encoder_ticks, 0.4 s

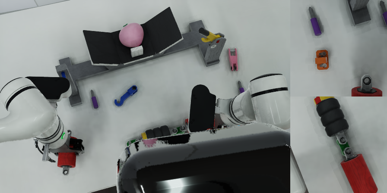R joints 37 89 -150 -118 -145 -81 -162, 242 -164 71, 21 3 -98, 92 -34 19, 34. L joints -38 -86 138 99 123 79 -227, 256 203 64, -1 0 -100, -25 -97 0, 42. Camera 16 71 922, 36 -9 -93, -24 -97 0
2473,3057,338,711,396,1122,206,34,1614,1073,3618,3170,3445,2946,-537,42

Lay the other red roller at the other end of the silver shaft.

2356,3042,353,657,298,1109,346,33,1552,1050,3655,3173,3433,2950,-409,0
